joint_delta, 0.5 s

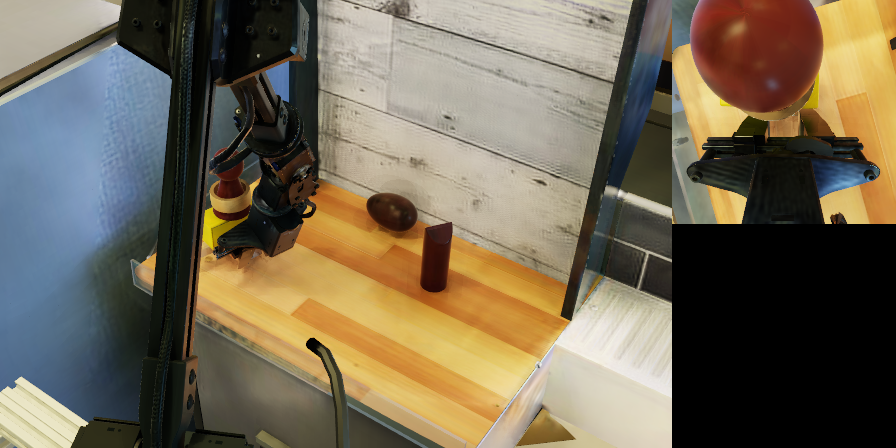R joints 29 37 14 44 28 96, 318 229 18, 10 39 -92, 97 -25 -1, 27. Camera -185 -262 601, 62 48 -62, 61 -79 0

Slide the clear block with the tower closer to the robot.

R485483519506503480494
